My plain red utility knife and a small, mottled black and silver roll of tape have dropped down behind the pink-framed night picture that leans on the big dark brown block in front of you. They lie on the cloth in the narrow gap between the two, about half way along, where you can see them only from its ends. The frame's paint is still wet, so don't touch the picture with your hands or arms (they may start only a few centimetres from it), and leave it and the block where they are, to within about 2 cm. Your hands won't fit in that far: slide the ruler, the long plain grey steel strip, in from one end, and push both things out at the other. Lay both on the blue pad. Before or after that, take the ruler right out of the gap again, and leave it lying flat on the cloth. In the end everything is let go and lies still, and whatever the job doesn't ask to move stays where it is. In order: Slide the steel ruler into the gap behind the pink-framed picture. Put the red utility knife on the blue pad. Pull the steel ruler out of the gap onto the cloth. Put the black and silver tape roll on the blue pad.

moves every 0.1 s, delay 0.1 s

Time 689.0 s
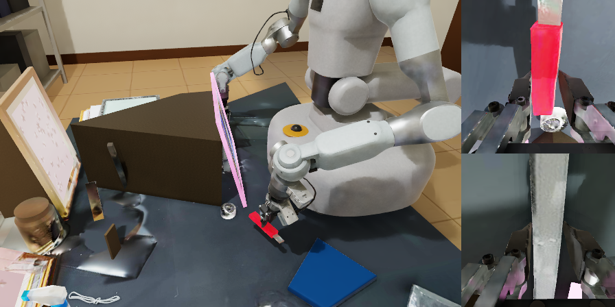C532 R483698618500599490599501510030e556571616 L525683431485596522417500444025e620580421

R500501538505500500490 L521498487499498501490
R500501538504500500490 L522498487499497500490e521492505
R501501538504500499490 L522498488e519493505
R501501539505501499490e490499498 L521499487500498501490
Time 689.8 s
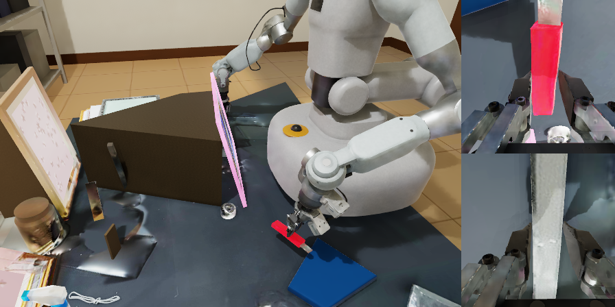C532 R483698647499600502600501507030e551568617 L543682420484596521422500438025e635573421

R525501532503508499490 L523500488500498501490
R527501530503508499490 L522500486e515493510
R528501528503509499490 L523501486500498500490e514495511
R530501526502510499490 L522501488
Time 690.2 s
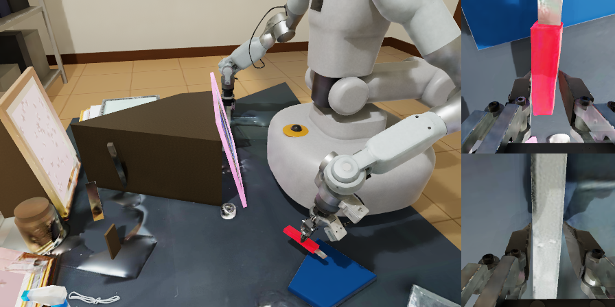C532 R491698659499600506600501496030e554567620 L552682415482596520423499436025e642569423

R532501523501510499490 L524502487500497499490
R534501522501511499490 L525502486
R534501520500511499490 L524502486500498500490e511496511
R534500518500511500490 L524503486e510497514
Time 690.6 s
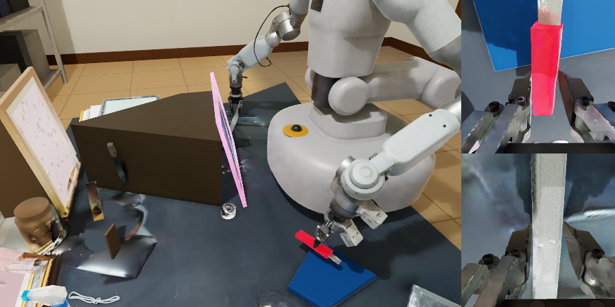C532 R502698667501600507598500483030e559566622 L560682411482596520425500434025e646566425

R536500516501512500490e524500502 L522506489500498500490
R538500513501512499490e525501500 L520508490
R522501504499507500490 L511506495
R518501507499506500490 L508508497
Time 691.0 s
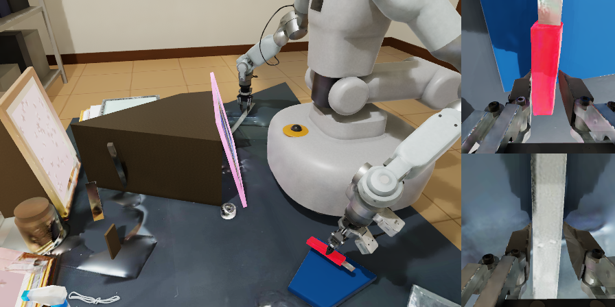C532 R516698674502600507594501465030e568565624 L569684405482596519426499433025e650565428

R518501510500507500490 L506510497e497507509
R524502512501507499490 L506511497e496509510
R514502506500504499490 L503507499500498500490
R509502506500503499490 L502506499
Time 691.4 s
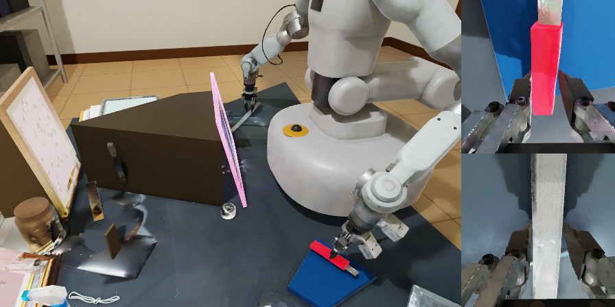C532 R523698677502600507590501457030e571565624 L571687404482596519426499433025e649566431

R507501508500503500490 L502507499
R508501509500503500490 L502507500
R507500508500503499490 L502506501
R504500507 L501506501
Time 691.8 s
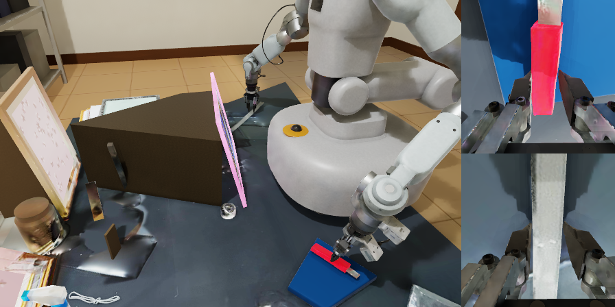C532 R526698680503600507589500454030e570565624 L572689403481596519427499432025e649567431

R504500507500502500490 L501506500
R505501507 L501505500
R506501506500502500490 L502505501
R503500504 L501504501
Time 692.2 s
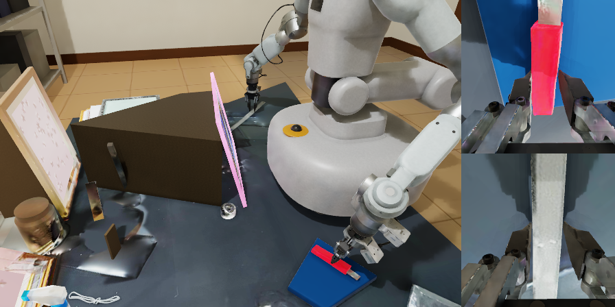C532 R527699683503600506587500452030e568565624 L573690403481596519427499432025e648567431

R502500502 L500503501
L499502501
L499501502
L500501502
L500501502
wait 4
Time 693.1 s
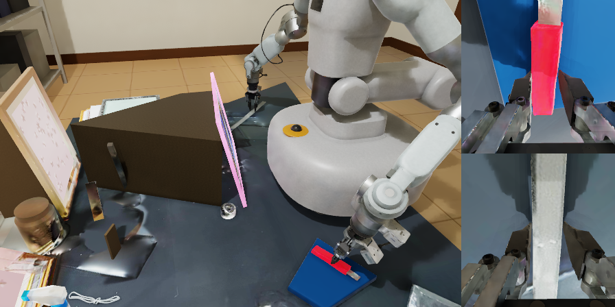C532 R528699683503600506587500451030e568565624 L573691403481596519427499432025e648568431

hold
R500500500500500500527 L500500500500500500528
R500500500500500500527 L500500500500500500528
R500500500500500500524 L500500500500500500524
R500500500500500500509 L500500500500500500509
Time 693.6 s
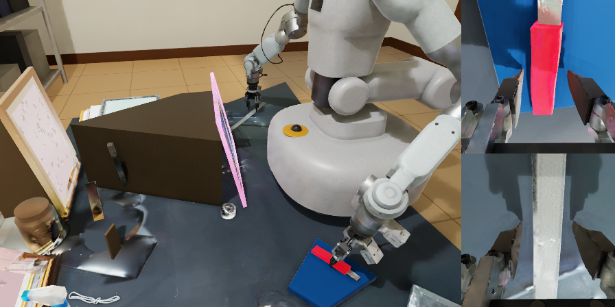C532 R527699683503600506587500451051e568565624 L573691403481596519427499432046e648568431

hold
hold
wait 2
R500496499 L498493500
R500492499 L497486501
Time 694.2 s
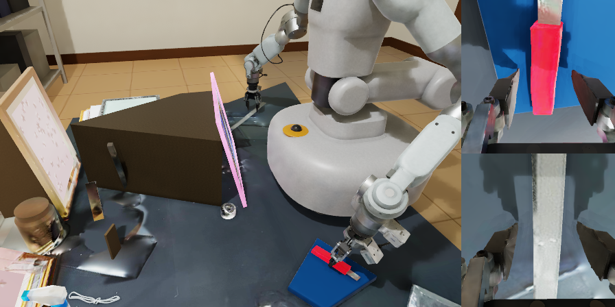C532 R527698683503600506587501451056e569564624 L573691403482596519427499432051e648567431

R500482499 L494478503
R500474499 L491473504
R498469499 L481480509
R497468498e526491504 L475488513
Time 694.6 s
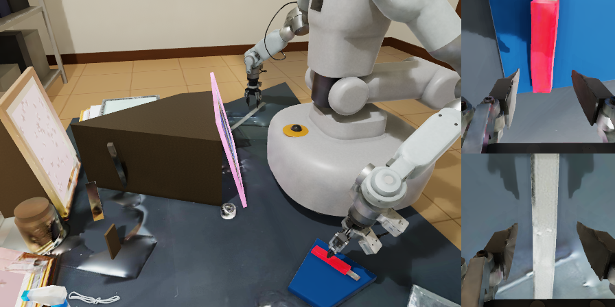C532 R528690683503600506587500450056e576561627 L570683405482597519427500432051e650566432

R498469498e523495500 L471494518501501500507
R497471496 L469497520501501500507e485516507
R499479497 L468498519500500501508e484517508
R499487498 L469498521500500501505
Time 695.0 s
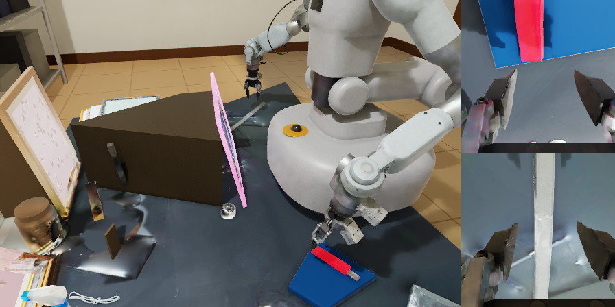C532 R527679682503600506587500451056e585557628 L559681412482597519427500432057e645570433

R500494499e503504496 L470498519500501500506
R501498500e501507495 L469497520
R499501497 L469498519500502500505
L470499519500503500500
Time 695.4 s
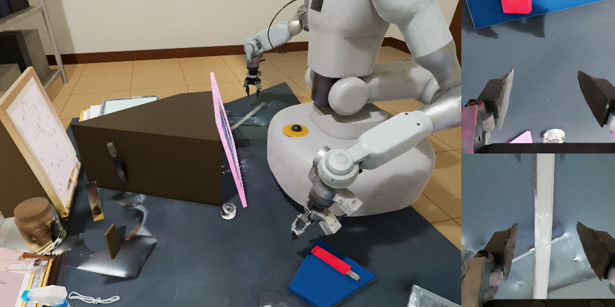C532 R527676682503600507587501451056e587557628 L546680420482597519426500433063e638576434

L470500519501505501505
L472502519501506500500
L472502519500507500505
L471502519500508500500
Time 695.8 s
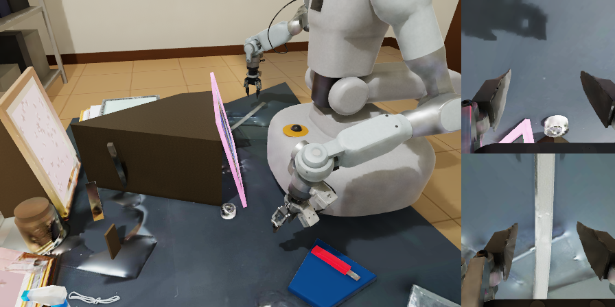C532 R527676682503600507587501451056e586558628 L534680428483596521421499439068e629581432

L472503519501510500500
L472504518501511500500
L473504517500512499500
L473504517500513499500
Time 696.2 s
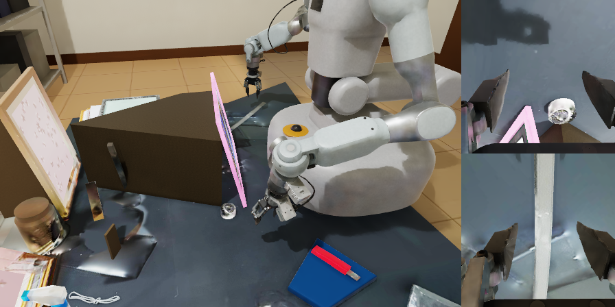C532 R527676682503600507587501451056e587558628 L522681436486596524413500451070e617585430

Re500504497 L472505517501515500506
Re500504497 L473506516501516500506e463502486
L474507516500516500506e461501486
L474507515500516499500
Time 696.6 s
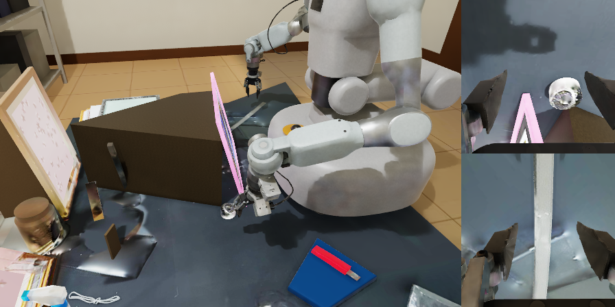C532 R527676682503600506587500451056e587559627 L509683444491596528404499472075e603587426

L477506515500515499500
L480505512500512500500
L486505510501509499500
L493504505500505499500e483496493
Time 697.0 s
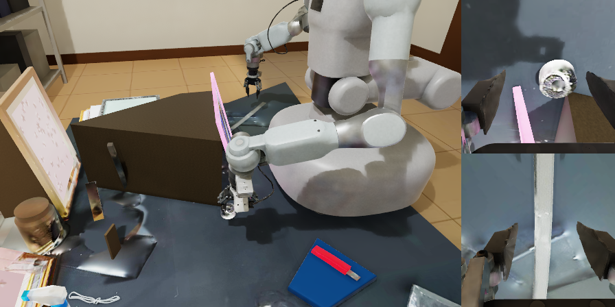C532 R527676682503600507587501451056e587559627 L500684450497596529400499492077e589588425

L493503504500504499505e486496491
L494503502500505499505
L492501503500505500500
L495502504500504500500
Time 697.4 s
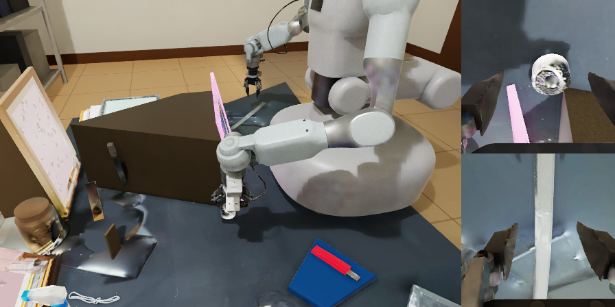C532 R527676682503600507587501451056e587559627 L496685452499595530400499500081e582587423

L496503504500503499500
L495502503500503499500e488496494
L495501503500503500500e488495492
L495502499499503500500
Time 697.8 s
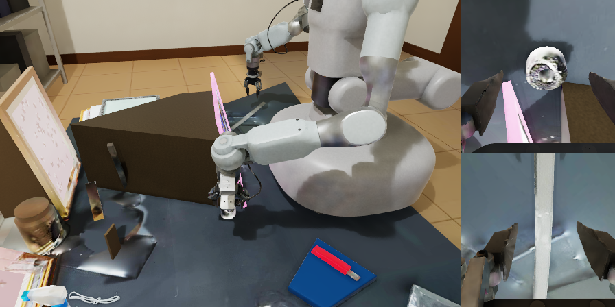C532 R527676682503600507587501451056e587559627 L493686455501595530400499505081e578586423

L499502499
hold
hold
hold
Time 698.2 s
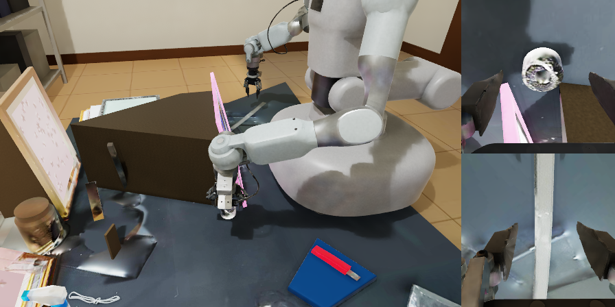C532 R527676682503600507587501451056e587559627 L492686455501595530400499507081e576585422

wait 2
L501506506
L502511513
L502516520
L502520520
L503521514
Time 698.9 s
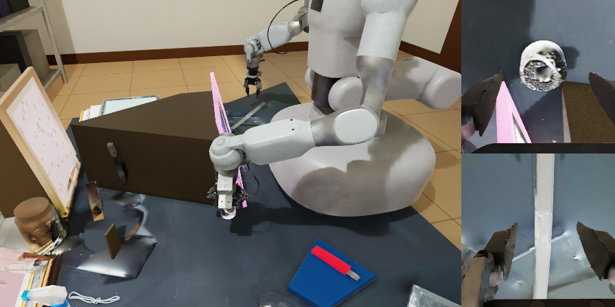C532 R527676682503600507587501451056e587559627 L493691460501596530400499507081e575586425

L502519507
L500513502e492498499
L500508502e493497496
L499503498500500500460
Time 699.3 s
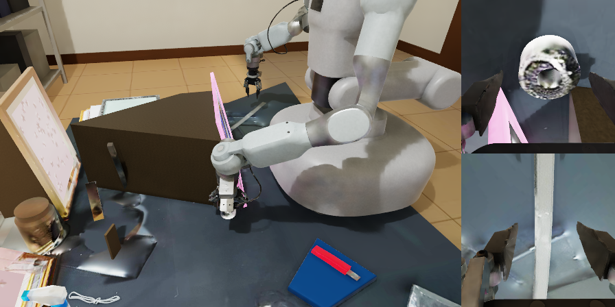C532 R527676682503600507587501451056e587559627 L494697464502595530400499507081e572587428

L499501497500500500460
L498500498500500500460
L499500499500500500460
L499500499500500500460
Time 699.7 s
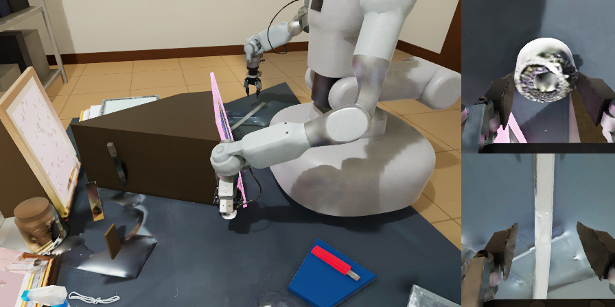C532 R527676682503600507587501451056e587559627 L494698464502595530400500507056e571586427

L499500499500500500460
L500494496
L500488493
L500476488
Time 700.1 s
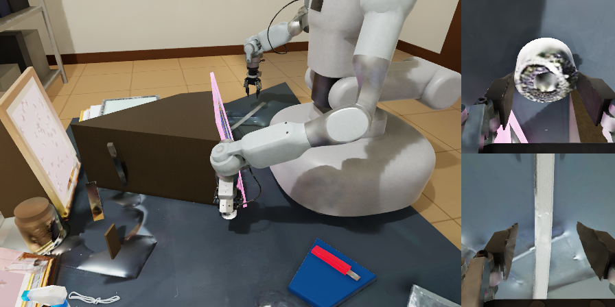C532 R527676682503600507587501451056e587559627 L494697463502595530400500508056e572586426

L500468485
L498471486
L498476490
L500487496
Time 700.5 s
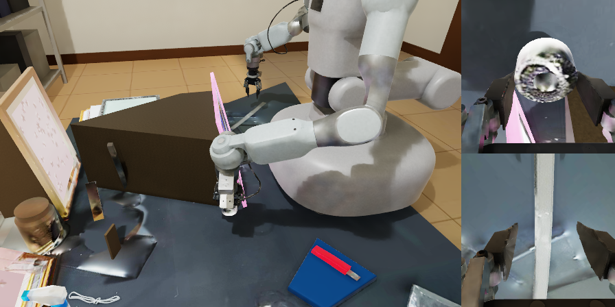C532 R527676682503600507587501451056e587559627 L494686457502595530400500508056e575584421

L499496499
hold
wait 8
L504499495500499500490
L509499490500498500490
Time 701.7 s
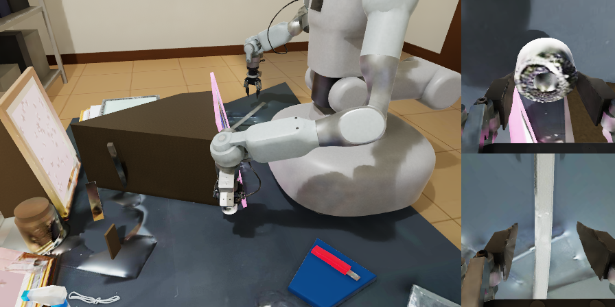C532 R527676682503600507587501451056e587559627 L494684456502595530400500507056e577584419

L517499479499496500490
L521498474499495500490
L523498472500495500490
L521497473500495501490
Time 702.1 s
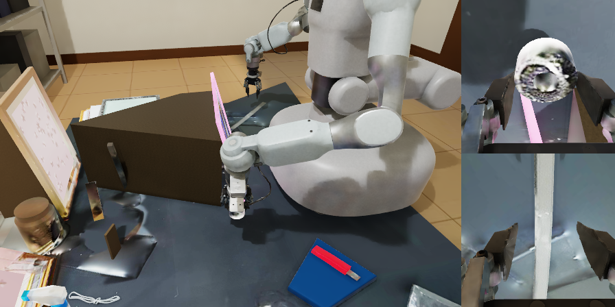C532 R527676682503600507587501451056e587559627 L502684448501595530400500501056e585583414

L522498473499495501490e525489480
L522498474500496500490e523488481
L523498473500496500490
L523498473499495500490
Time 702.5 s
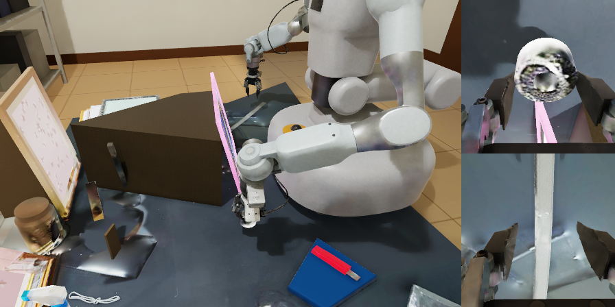C532 R527676682503600507587501451056e587559627 L511683438498595530400500494056e595579408

L524498473499496500490
L522498473500496500490
L523499472500496500490
L523499472499496500490
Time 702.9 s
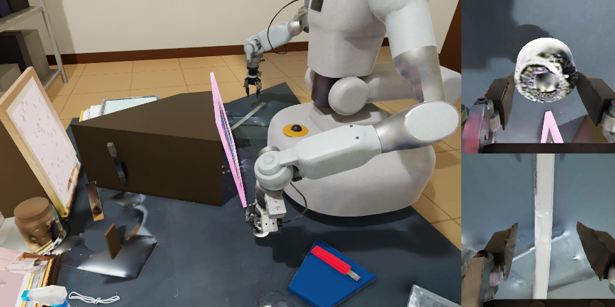C532 R527676682503600507587501451056e587559627 L520682427496595530401500487056e605574403

L523499473499496500490e523493499
L522499473500496500490e522495502
L523500474500496500490
L524501472500497500490
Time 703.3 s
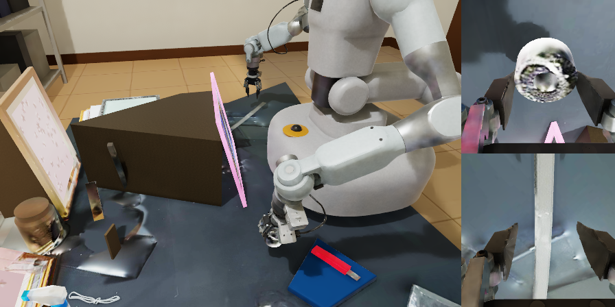C532 R527676682503600507587501451056e587559627 L529682417494595530402499481056e614571402

L524501471499497500490
L524501471499496499490e518496505
L525501472500496499490e517499509
L524502473500496500490
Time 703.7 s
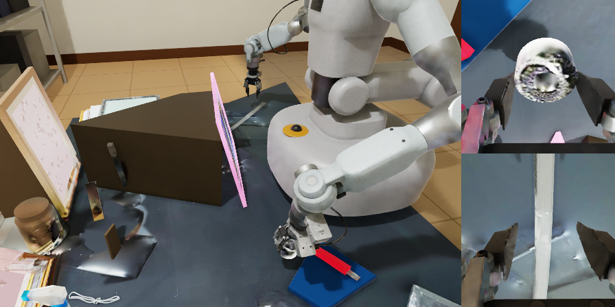C532 R527676682503600507587501451056e587559627 L539682406492595529403499477056e621567401

L525502472499497499490
L525501471499497499490
L523502471500496500490e512500508
L523504474500497500490e510505512
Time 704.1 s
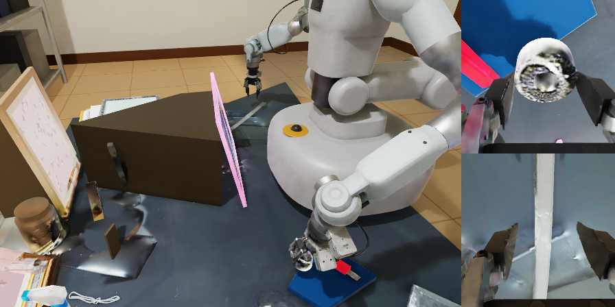C532 R527676682503600507587501451056e587559627 L548682396491595529404499473056e626564401

L515503485
L511507488
L509510489500499499490
L510510488e498508508
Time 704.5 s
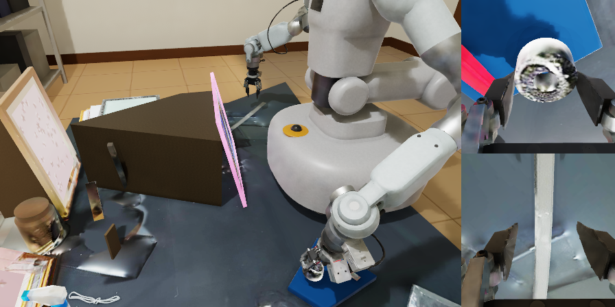C532 R527676682503600507587501451056e587559627 L553684390490595529405499470056e629566404

L506509492e497510510
L502509496
L502508496
L502508496
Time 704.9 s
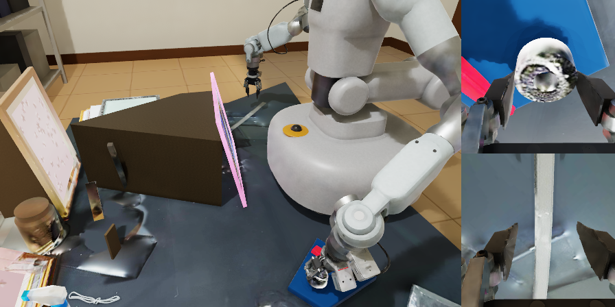C532 R527676682503600507587501451056e587559627 L556688387491595529405500469056e627568406

L503508497
L502507497
L502506498
L501504499
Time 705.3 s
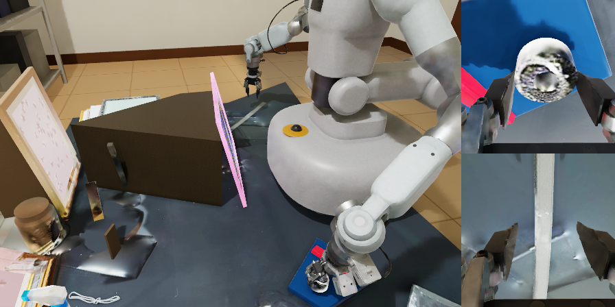C532 R527676682503600507587501451056e587559627 L556691386491595529405500469056e626569407

hold
hold
hold
L500500499499500500527
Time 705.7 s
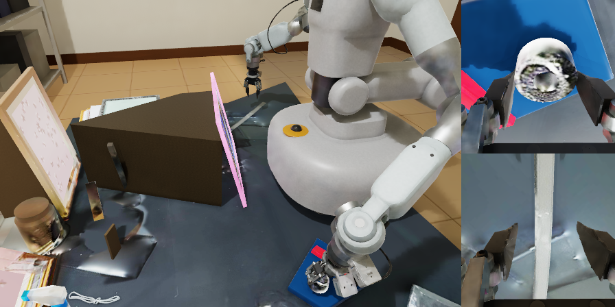C532 R527676682503600507587501451056e587559627 L557691386491595529405500469056e626569407

L500500500499500500527
L500500501500500500523
L500500500500500500509
hold
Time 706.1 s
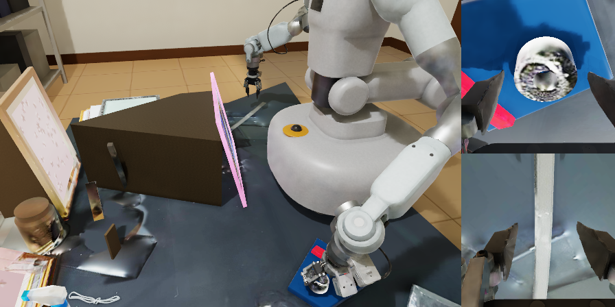C532 R527676682503600507587501451056e587559627 L557691386491596528405500469080e626569407

hold
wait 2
L501493498
L502486496
L502473490
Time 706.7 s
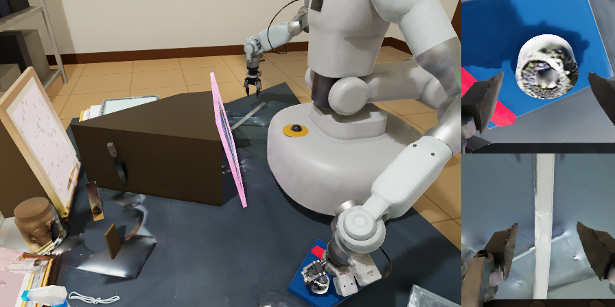C532 R527676682503600507587501451056e587559627 L557690386491595528405500469081e627568406

L502464488
L502460486
L502461488e514490500
L501470491e510496503
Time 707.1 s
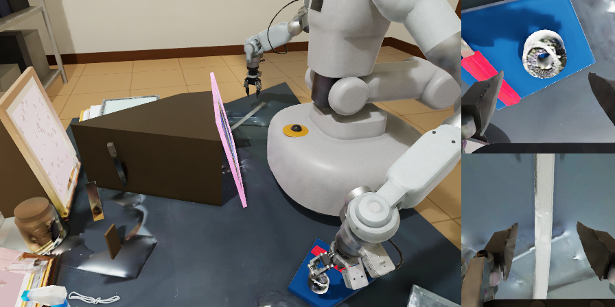C532 R527676682503600507587501451056e587559627 L559676381491595528405500469081e632563403

L499479495
L501490498
L500496498
hold
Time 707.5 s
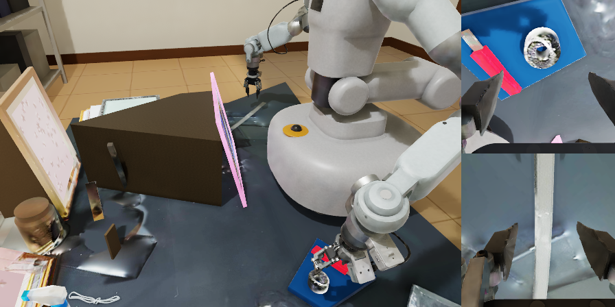C532 R527676682503600507587501451056e587559627 L559669379491596528405500469081e635561404

hold
hold
hold
hold
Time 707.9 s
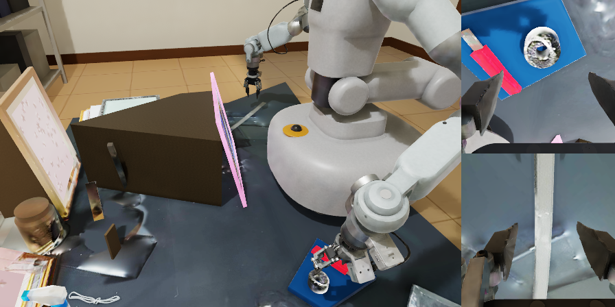C532 R527676682503600507587501451056e587559627 L559669379491596528405500469081e635561404

hold
hold
hold
hold
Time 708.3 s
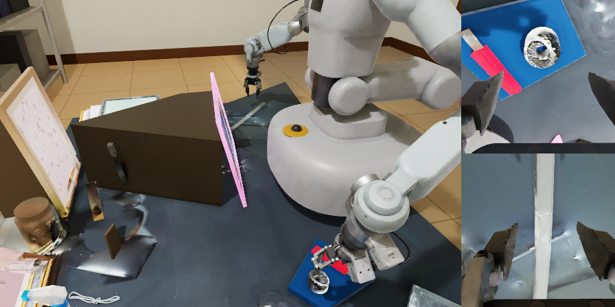C532 R527676682503600507587501451056e587559627 L559669379491596528405500469081e635561404

hold
hold
hold
hold
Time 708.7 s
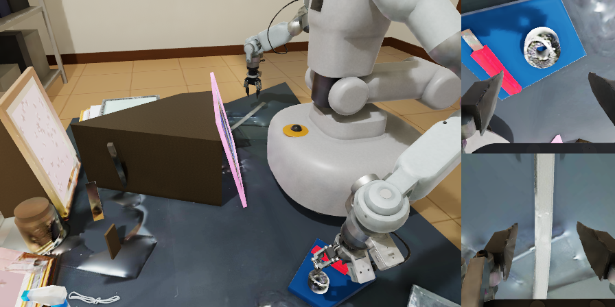C532 R527676682503600507587501451056e587559627 L559669379491596528405500469081e635561404

done
